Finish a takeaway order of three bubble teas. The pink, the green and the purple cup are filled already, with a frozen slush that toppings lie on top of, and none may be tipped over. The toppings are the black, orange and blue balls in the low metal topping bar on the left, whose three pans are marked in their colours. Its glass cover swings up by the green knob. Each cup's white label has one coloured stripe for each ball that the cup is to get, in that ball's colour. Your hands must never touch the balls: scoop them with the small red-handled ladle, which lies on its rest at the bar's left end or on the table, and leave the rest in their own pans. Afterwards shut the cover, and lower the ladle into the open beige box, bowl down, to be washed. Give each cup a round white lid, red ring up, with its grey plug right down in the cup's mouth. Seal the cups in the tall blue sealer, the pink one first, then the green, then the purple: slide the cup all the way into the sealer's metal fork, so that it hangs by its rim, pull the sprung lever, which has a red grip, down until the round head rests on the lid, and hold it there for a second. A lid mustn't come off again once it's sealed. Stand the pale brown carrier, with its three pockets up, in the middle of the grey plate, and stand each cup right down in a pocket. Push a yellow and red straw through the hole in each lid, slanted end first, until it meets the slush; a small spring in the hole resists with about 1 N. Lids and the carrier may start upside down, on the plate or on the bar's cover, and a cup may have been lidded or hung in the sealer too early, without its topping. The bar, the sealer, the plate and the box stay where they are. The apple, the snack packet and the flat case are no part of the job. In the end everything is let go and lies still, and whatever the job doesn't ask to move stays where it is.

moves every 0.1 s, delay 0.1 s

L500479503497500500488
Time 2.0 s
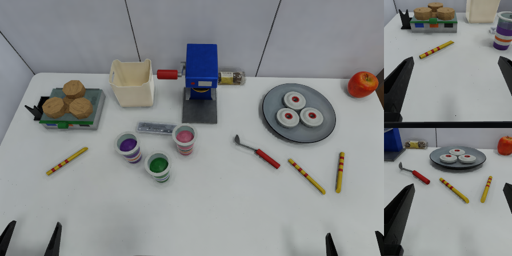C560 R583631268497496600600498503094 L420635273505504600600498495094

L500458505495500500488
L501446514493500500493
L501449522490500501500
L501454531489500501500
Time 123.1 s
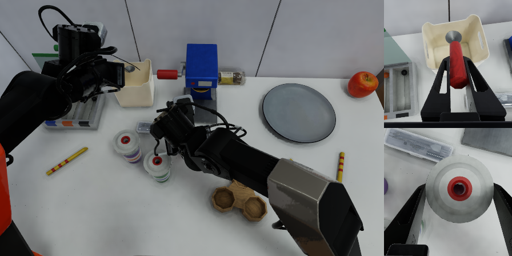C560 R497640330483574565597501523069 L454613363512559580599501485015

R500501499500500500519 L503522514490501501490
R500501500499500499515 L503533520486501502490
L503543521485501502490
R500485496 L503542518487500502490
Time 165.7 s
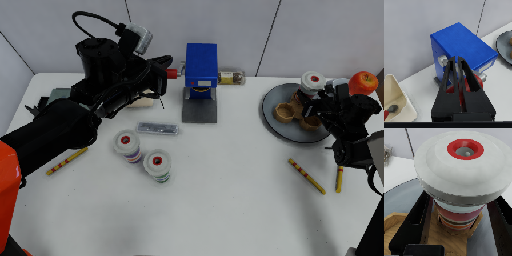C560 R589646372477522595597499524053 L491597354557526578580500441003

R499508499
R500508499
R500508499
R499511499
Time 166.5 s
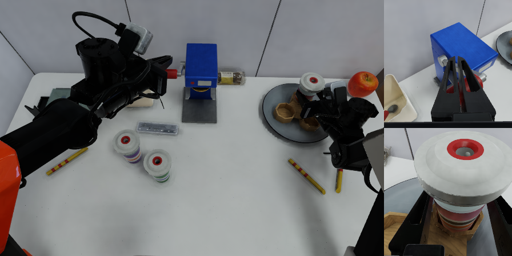C560 R589646373477518596597498524053 L491597354557526578580500441003

R500512498496501501490
R499513498496500500490
R499511498496500500490
R499511498496500501490
R500500500500500500490
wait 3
R500501500500500500514
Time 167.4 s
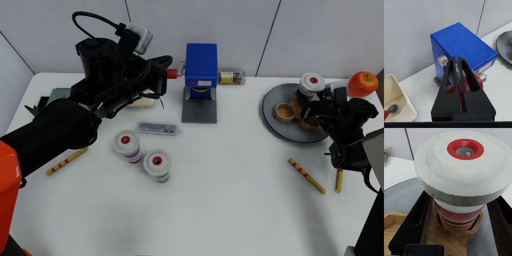C560 R589646373477518596597498524053 L491597354557526578580500441003

R500501500500500500510
R500500500500500500507
R500495500
R500494501
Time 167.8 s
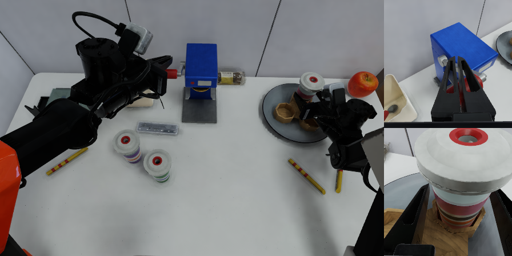C560 R589648373477520595597499524062 L491597354557526578580500441003

R500496501
R502494491
R504491482
R507486477
R508484477
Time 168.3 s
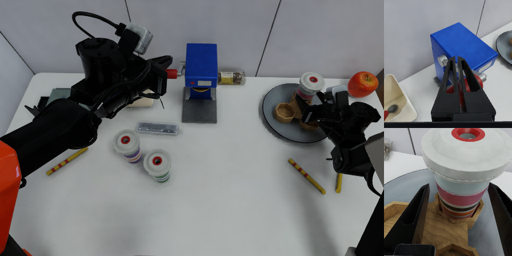C560 R590647368477520595597499524062 L491597354557526578580500441003

R507483480
R506483482
R491489482500498500515
R477496481500497500515
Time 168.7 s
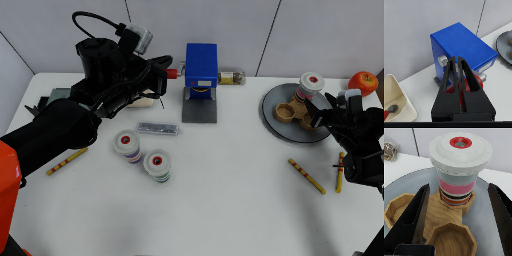C560 R592640361477519596597498524065 L491597354557526578580500441003

R469500479499496500508
R466500478499495500500
R467498478500495500500
R467498478500494501500
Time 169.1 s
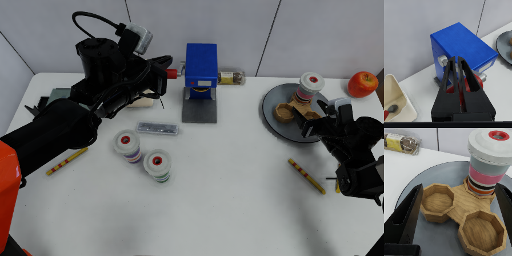C560 R581640353473520594596498528076 L491597354557526578580500441003

R467499478500494501500
R468499478500495500500
R467499477500495500500
R467499477500495500500
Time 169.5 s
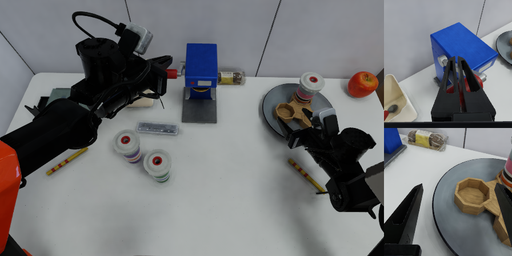C560 R567640344466520592594498535076 L491597354557526578580500441003

R467499477499494500500
R467499477499494501500
R467498478500495501500
R467500477500495500500
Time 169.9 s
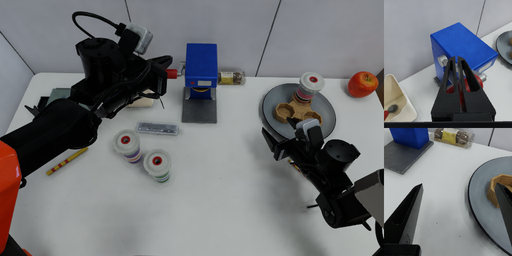C560 R555640336461521590591499540076 L491597354557526578580500441003

R467499477500494500500
R467499477500494500500
R467499477500494501500
R467499476500494501500
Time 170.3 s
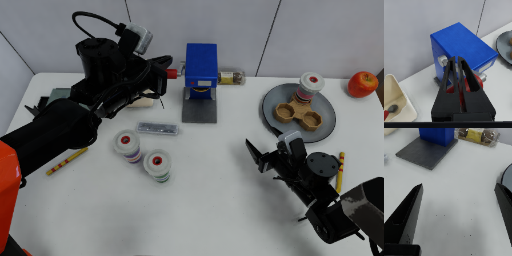C560 R542640328455521587589499546076 L491597354557526578580500441003

R468500477500495500500
R467500477500495500500
R467502476499495500500
R467502476500495501500
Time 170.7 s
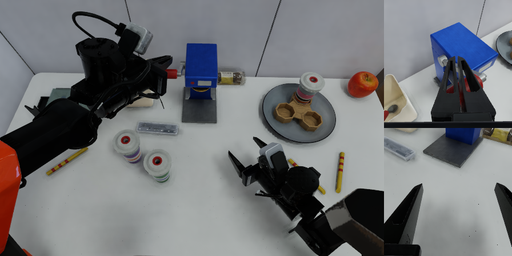C560 R530641320451522584586499550076 L491597354557526578580500441003

R467503477500495501500
R467506477499495500500
R467507477499495500500
R467506477500495500500
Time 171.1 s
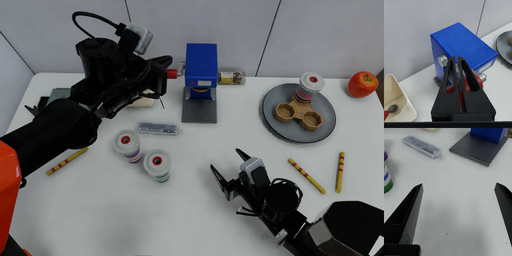C560 R519642311447522582584500554076 L491597354557526578580500441003

R466506477500496500500
R466505478500496501500
R466505477500495501500
R468506479499496500500
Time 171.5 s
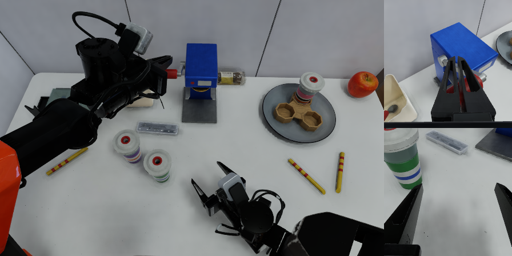C560 R507644303443521580582500558076 L491597354557526578580500441003

R478503486499497500500
R481502488
R482502489500498501500
R481504487500497500500
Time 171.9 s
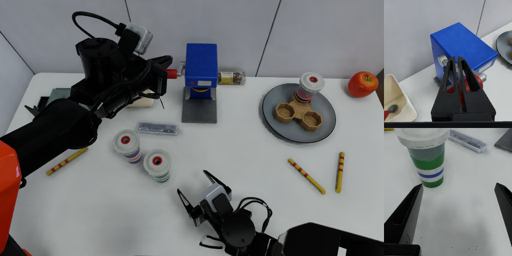C560 R499645298441522578580500560076 L491597354557526578580500441003

R485503490
R487502495500498500500
R488502499
R490502501
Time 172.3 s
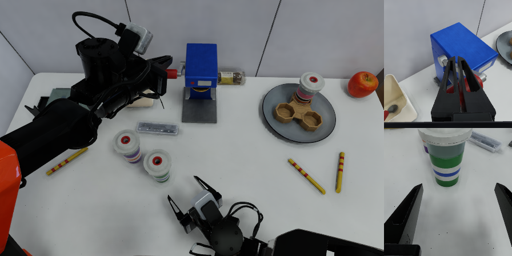C560 R494646296440522577579500561076 L491597354557526578580500441003

R490502501
R490502500
R490502500
R492502500
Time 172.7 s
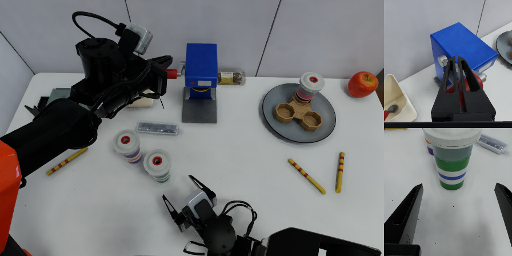C560 R491647297440522577579500562076 L491597354557526578580500441003

R495501499
R498500499
R498500499
hold
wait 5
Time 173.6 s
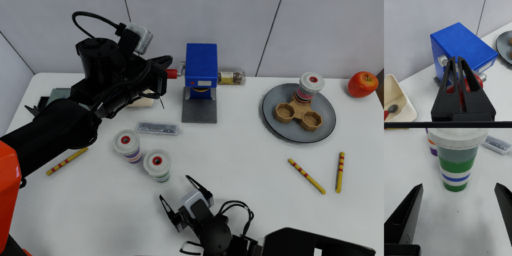C560 R490647297440522577579500562076 L491597354557526578580500441003

R494504509
R488507517500499500500
R485510524
R484509527
R484505525
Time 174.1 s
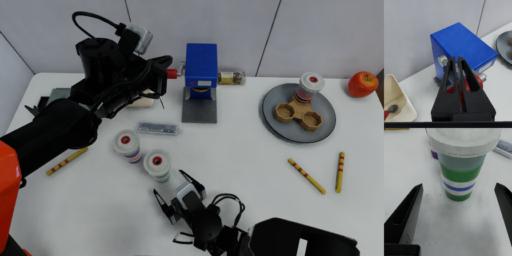C560 R484651304438522576578501563076 L491597354557526578580500441003

R485502522
R490500517
R493501513
R497501508
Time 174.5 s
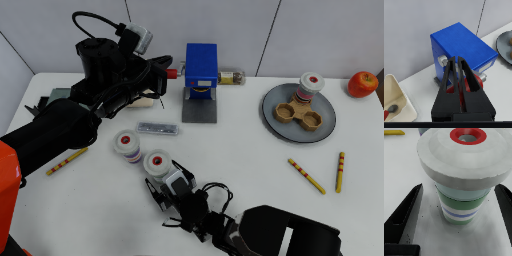C560 R479651310439522576578501563076 L491597354557526578580500441003

R500500504
R501500503500500500460
R502500502500500500460
R502499503500500500460
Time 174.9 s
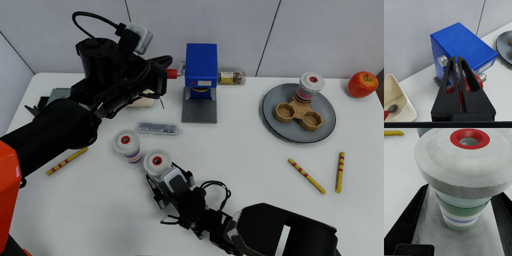C560 R479652310439522576578501563052 L491597354557526578580500441003

R502500502500500500460
R502500502500501500460
R502500502500501500460
R501482501
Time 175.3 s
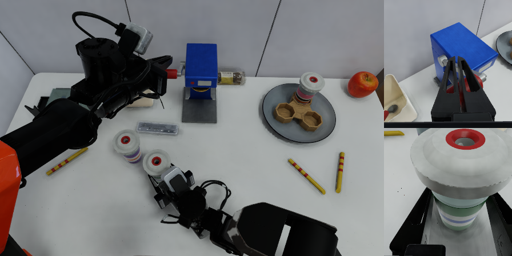C560 R479652311438522576578501563052 L491597354557526578580500441003

R501464501
R500469501
R498475501502500505490
R498489500502500503490
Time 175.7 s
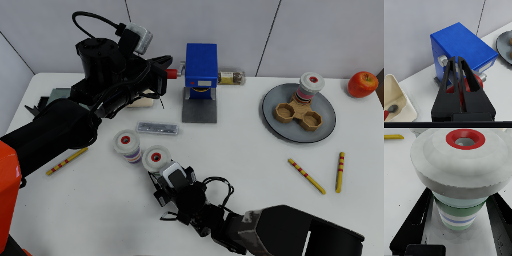C560 R480646311439525575578499563052 L491597354557526578580500441003

R499493500
R498493500
R498493500
R499494500
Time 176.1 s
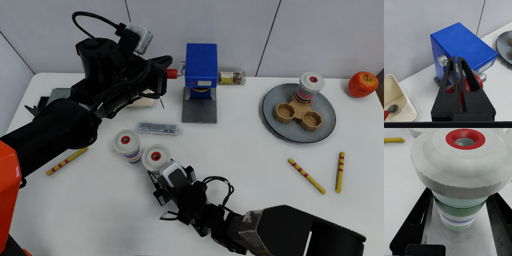C560 R479645311439524576578500563052 L491597354557526578580500441003

R499495500
R499496500
R499497500
R499498500
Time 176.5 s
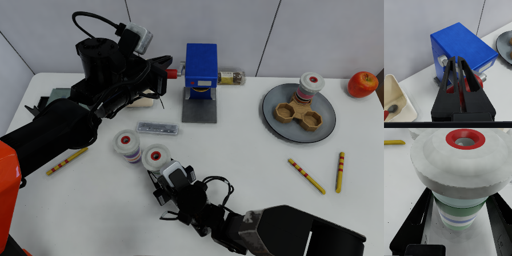C560 R479644311439523576578500563052 L491597354557526578580500441003

hold
hold
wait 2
R508500510500504500490
R516500521499508500490
